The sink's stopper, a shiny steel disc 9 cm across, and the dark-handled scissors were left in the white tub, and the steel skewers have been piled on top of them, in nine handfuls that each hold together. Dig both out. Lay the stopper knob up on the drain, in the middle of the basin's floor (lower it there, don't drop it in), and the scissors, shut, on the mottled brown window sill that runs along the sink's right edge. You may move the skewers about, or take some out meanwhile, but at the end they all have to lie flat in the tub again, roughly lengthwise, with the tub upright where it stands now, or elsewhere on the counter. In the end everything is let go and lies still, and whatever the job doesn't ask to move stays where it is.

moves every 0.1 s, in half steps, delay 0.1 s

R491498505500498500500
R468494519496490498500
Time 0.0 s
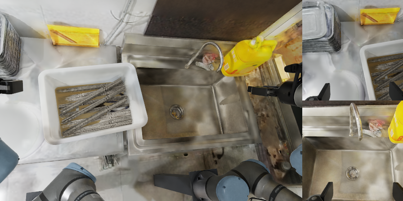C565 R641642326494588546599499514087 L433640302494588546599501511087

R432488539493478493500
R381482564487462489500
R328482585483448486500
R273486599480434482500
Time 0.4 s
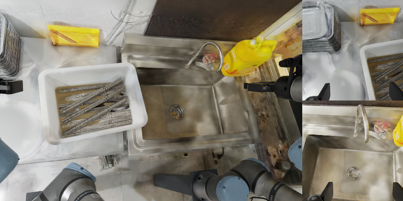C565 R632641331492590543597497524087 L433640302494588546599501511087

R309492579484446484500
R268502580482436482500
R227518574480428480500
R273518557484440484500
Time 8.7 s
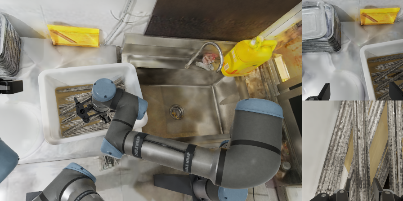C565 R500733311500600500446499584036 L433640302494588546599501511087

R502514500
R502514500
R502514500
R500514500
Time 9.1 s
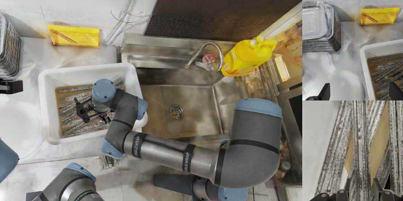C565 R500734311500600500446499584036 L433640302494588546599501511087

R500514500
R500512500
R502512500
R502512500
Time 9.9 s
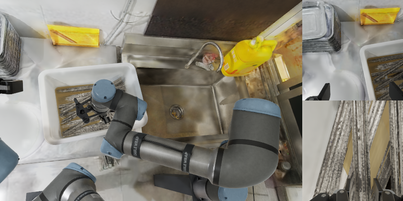C565 R500735311500600500446500584036 L433640302494588546599501511087

hold
hold
R502498500
hold
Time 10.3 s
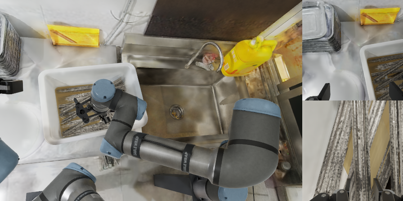C565 R500735311500600500446500584036 L433640302494588546599501511087

hold
hold
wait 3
R502502500500500500463
R502500500500500500463
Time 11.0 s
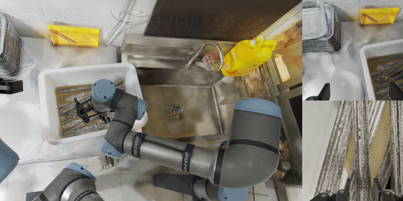C565 R500735311500600500446500584036 L433640302494588546599501511087

R500500500500500500463
hold
R500498500500500500474
R500498500500500500474
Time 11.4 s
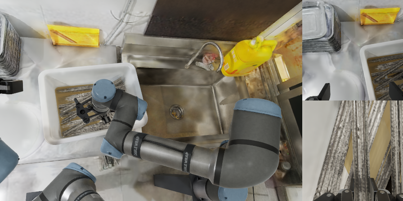C565 R500735311500600500446500584026 L433640302494588546599501511087

R498478500500500500474
R498460500
R502446484500514500490
R505438470500528500490
R505450470500528500490
R503466474500522500490
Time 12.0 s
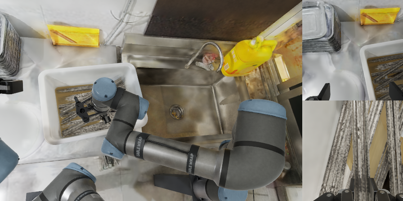C565 R500728309500600500451500587026 L433640302494588546599501511087

R504482484500514500490
R501492490500508500490
R501496494
hold
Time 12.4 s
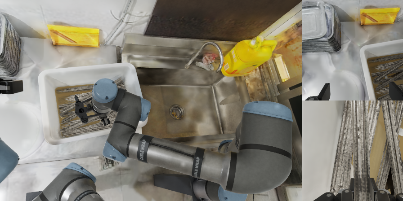C565 R501726307500600500457500590026 L433640302494588546599501511087

hold
hold
hold
hold
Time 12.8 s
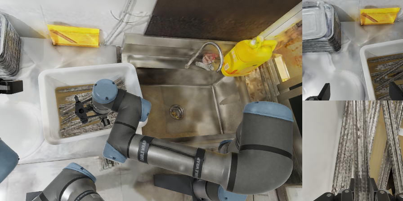C565 R501726307500600500457500590026 L433640302494588546599501511087

R502508498492500497490
R508524485475504491490
R513538467452512483490
R517546454430522477490
R516542445414530473490
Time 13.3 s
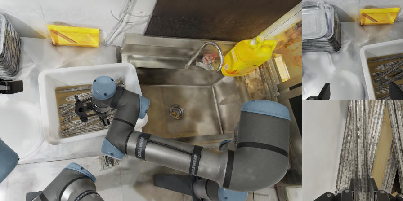C565 R502729304504599488460513591026 L433640302494588546599501511087

R509530449412534473490
R504516460426532478490
R499508476447524484490
R497502486469516491490
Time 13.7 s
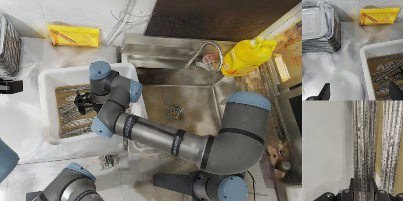C565 R503732298511588455474547585026 L433640302494588546599501511087

R499502494484508496490
R498502498492504499490
hold
R500504502
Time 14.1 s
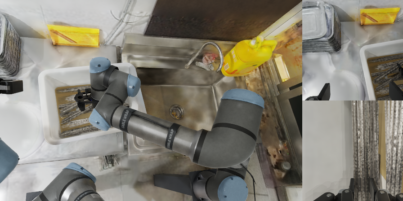C565 R503732297510585448478553582026 L433640302494588546599501511087

R500506502
R500506502
R500508500
R500508500
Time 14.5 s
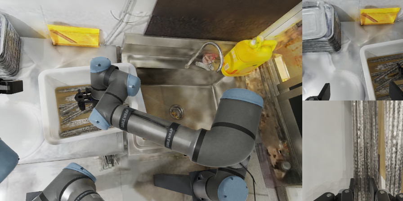C565 R503733298510585448478553582026 L433640302494588546599501511087

R500508500
R500508500
R502508500
R502508500
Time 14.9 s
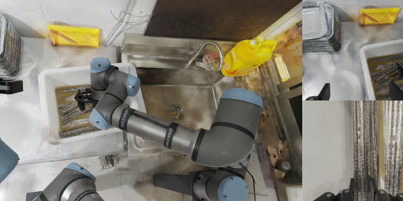C565 R503734298510585448478553582026 L433640302494588546599501511087

R502510500
R500510500
R500510500
R500510500
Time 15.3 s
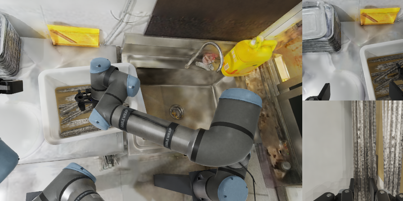C565 R503735298510585448478553582026 L433640302494588546599501511087

R500510500
R502510500
R500500500
R500500500
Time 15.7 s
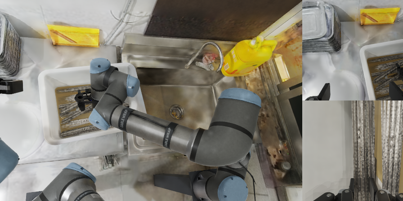C565 R503735298510585448478553582026 L433640302494588546599501511087

R500498500
R500496502
R500496502
R500496502500500500514
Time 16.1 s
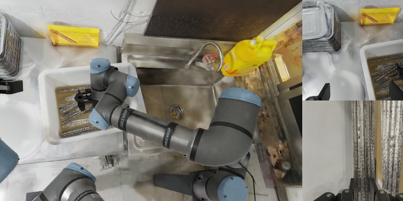C565 R503735298510585448478553582026 L433640302494588546599501511087

R500496502500500500509
R500498500500500500509
R500498500500500500509
R496476518506498503500
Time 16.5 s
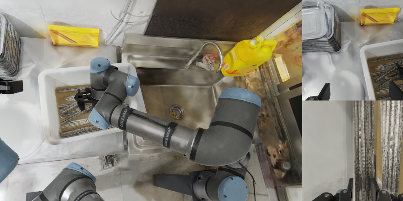C565 R502735298510584447478553582035 L433640302494588546599501511087

R494454536512496503500
R491448549525492507500
R488444557537488512500
R488452559547484513500
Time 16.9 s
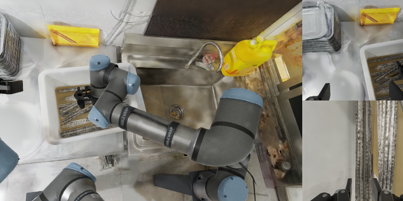C565 R502730302510588453476548584034 L433640302494588546599501511087

R486456557553482516500
R486462557555482516500
R486462557557482516500
R489470543543486513500
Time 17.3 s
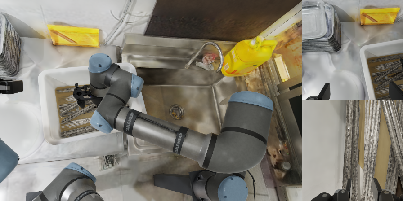C565 R500726309507596473467527590034 L433640302494588546599501511087

R493478529531490509500
R494486515517494506500
R497492508510498503500
R498494502
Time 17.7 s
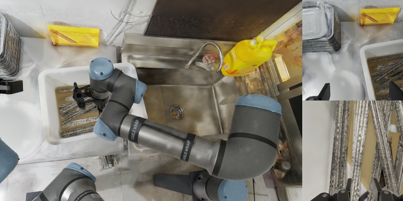C565 R499724313504599485462515591034 L433640302494588546599501511087

R500496500
hold
hold
R494516521508488503500
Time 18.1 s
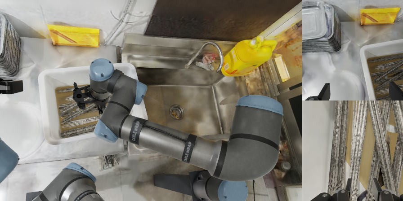C565 R499723313504599487462513592034 L433640302494588546599501511087

R483546563521468508500
R477560584529458511500
R482556575525464509500
R488542553517474506500
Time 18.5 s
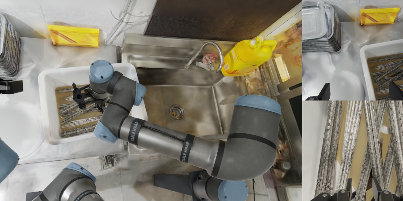C565 R497727320501600496451504587034 L433640302494588546599501511087

R495526532510486501500
R498516516504492500500
R501510508
R502508504
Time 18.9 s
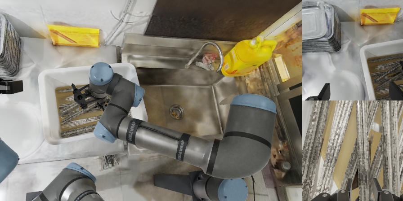C565 R496730323500600500446500584034 L433640302494588546599501511087

R502506502
R502504500
hold
hold
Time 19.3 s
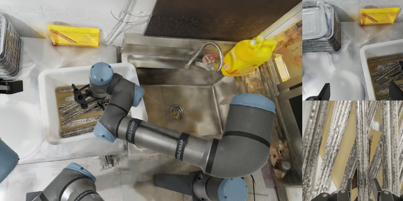C565 R497731324500600500445500584034 L433640302494588546599501511087

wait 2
R500500500
R500502500
R498504502
R498506502
R498508502
R498508502
R498508502
R500508502
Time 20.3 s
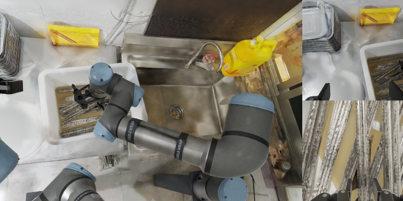C565 R497731323500600500445500584034 L433640302494588546599501511087

R500508502
R500510500
R500510500
R500510500
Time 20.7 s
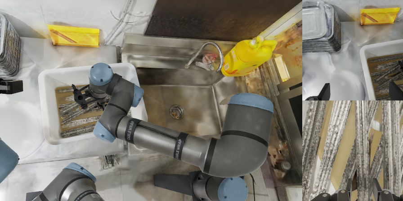C565 R496732324500600500445500584034 L433640302494588546599501511087

R500510500
R500508500
R500508500
R500508500
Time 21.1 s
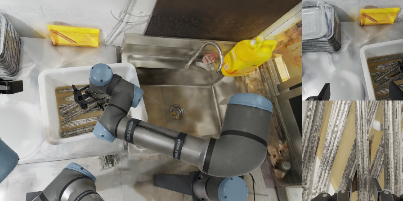C565 R496733324500600500445500584034 L433640302494588546599501511087

R500510500
R500510500
R500510500
R500510500
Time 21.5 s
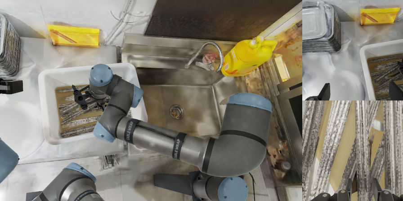C565 R496734324500600500445500584034 L433640302494588546599501511087

R500510500
R500500500
hold
R500498500
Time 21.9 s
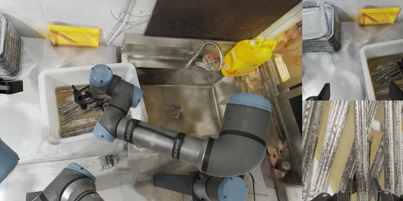C565 R496734324500600500445500584034 L433640302494588546599501511087

R500496500
R498494500
R498494500
R498496500
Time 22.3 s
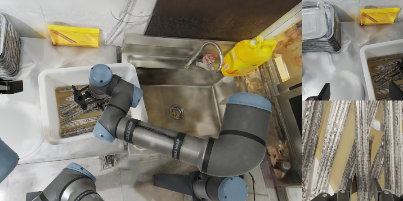C565 R496734324500600500445500584034 L433640302494588546599501511087

R500498500
R502498500
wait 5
R500500500500500500465
R500500500500500500465
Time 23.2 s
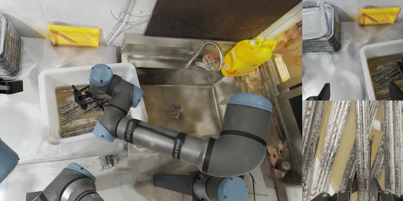C565 R497734324500600500445500584034 L433640302494588546599501511087

R500500500500500500465
hold
R500500500500500500480
R500500500500500500480
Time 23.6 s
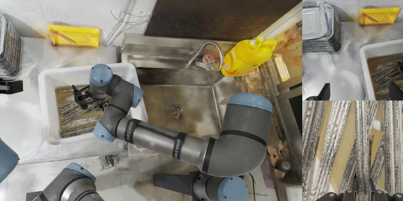C565 R497734324500600500445500584020 L433640302494588546599501511087

R500480500500502500480
R500460498
R506442477500516500490
R508430459500528500490
R508444459500526500490
R507462467500522500490
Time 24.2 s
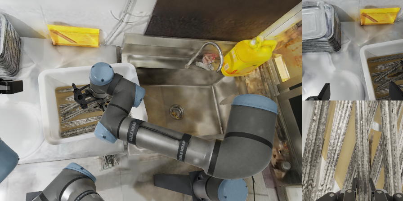C565 R497726320500600500453500588020 L433640302494588546599501511087

R504480478500512500490
R503490488500506500490
R501496494
R500498496
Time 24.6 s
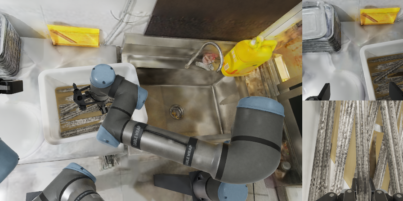C565 R498724318500600500456500590020 L433640302494588546599501511087

hold
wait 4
R503512486496508498490
R511536451488522497490
R521558416481536492490
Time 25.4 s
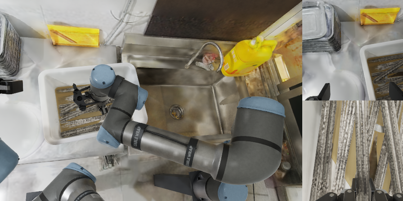C565 R498725317500600499458501591020 L433640302494588546599501511087

R524564406479540492490
R520552424485532492490
R513536449488522495490
R507522471494512497490
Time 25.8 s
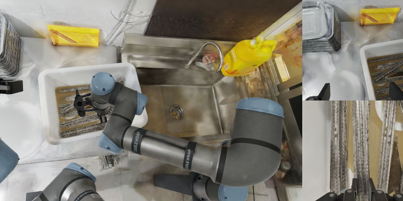C565 R501731307503600491471509595020 L433640302494588546599501511087

R503512486496506498490
R501508494
R500506496
R500504498
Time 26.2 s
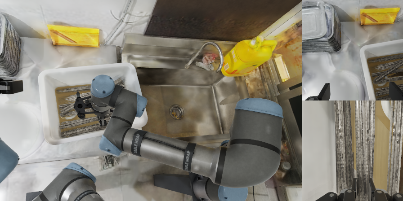C565 R501732306503599490474511596020 L433640302494588546599501511087

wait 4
R500500502
R500502502
R500506500
R500508500
R500508500
R502510500
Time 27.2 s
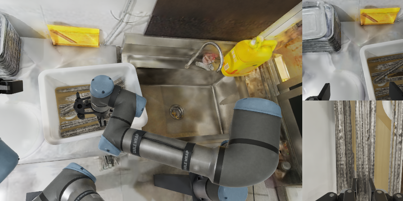C565 R501733305503599490474511596020 L433640302494588546599501511087

R502510500
R502510500
R502510500
R502510500
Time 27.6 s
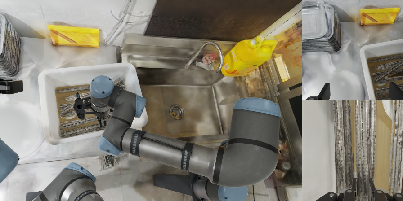C565 R501734305503599490474511596020 L433640302494588546599501511087

R502510500
R502510500
R502510500
R502510500
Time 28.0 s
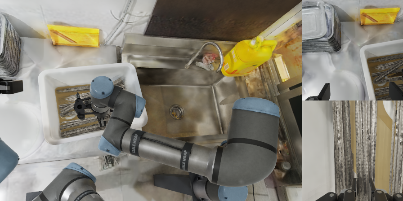C565 R501735305503599490474511596020 L433640302494588546599501511087

R502510500
R502510500
R502510500
R502510500
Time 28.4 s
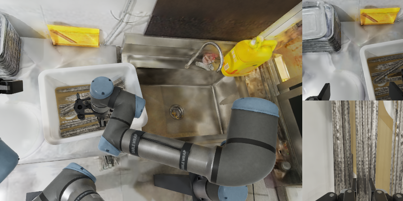C565 R501736305503599490474511596020 L433640302494588546599501511087

R502510500
R500500500
hold
R502498500
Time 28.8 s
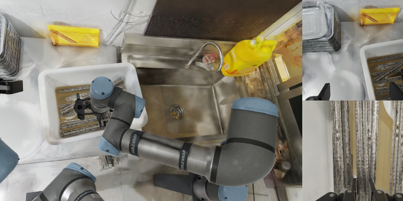C565 R501736305503599490474511596020 L433640302494588546599501511087

R502496498
hold
R500496500500500500514
R500496500500500500509
R500496500500500500509
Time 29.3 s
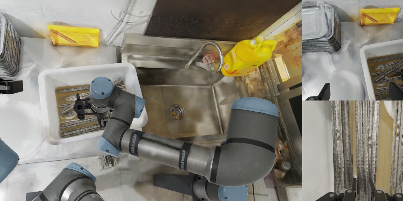C565 R501736305504599490474511596020 L433640302494588546599501511087

R500496500500500500509
R500474504
R497452510
R492434535506492503500
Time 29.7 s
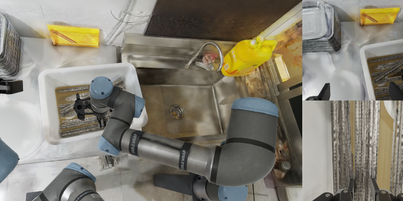C565 R500734306504599490474511596028 L433640302494588546599501511087

R485422563510486505500
R483420587514478505500
R479420604515474508500
R483440585514480505500
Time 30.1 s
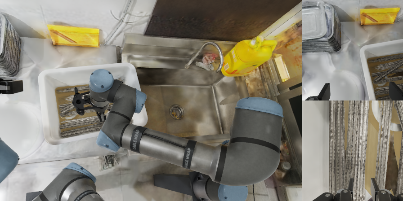C565 R499726313502600494468507594028 L433640302494588546599501511087

R488458559510486503500
R494478536506492501500
R498492518
R501498510
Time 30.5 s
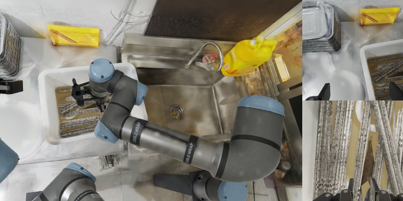C565 R497720320501600498462503592028 L433640302494588546599501511087

R502502504
hold
hold
R494514517500494500500
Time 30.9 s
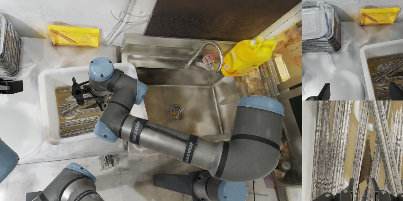C565 R497720321501600498461502592028 L433640302494588546599501511087

R484540555502480502500
R474566594504466502500
R473574604504462502500
R479560582504468502500
